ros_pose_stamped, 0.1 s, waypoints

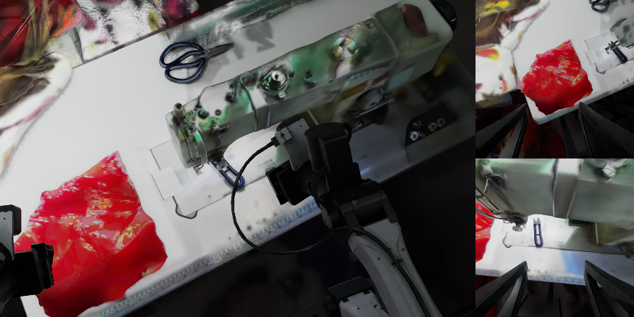R 280 -232 201, 64 9 -76, 13 -99 -1, 75. L 306 230 257, 48 -20 -85, -32 -95 4, 69. Camera 35 -14 1053, 32 -15 -93, -43 -90 0
right_pose: {position: {x: 0.2797, y: -0.2321, z: 0.2010}, orientation: {x: -0.937, y: -0.061, z: -0.342, w: 0.025}}
right_gripper: {position: 0.0753}
left_pose: {position: {x: 0.3061, y: 0.2302, z: 0.2573}, orientation: {x: 0.951, y: -0.150, z: 0.263, w: 0.064}}
left_gripper: {position: 0.0690}

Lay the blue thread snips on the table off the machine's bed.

right_pose: {position: {x: 0.2944, y: -0.2171, z: 0.1908}, orientation: {x: -0.926, y: -0.063, z: -0.371, w: 0.035}}
right_gripper: {position: 0.0702}
left_pose: {position: {x: 0.3202, y: 0.2132, z: 0.2496}, orientation: {x: 0.941, y: -0.170, z: 0.283, w: 0.073}}
left_gripper: {position: 0.0637}
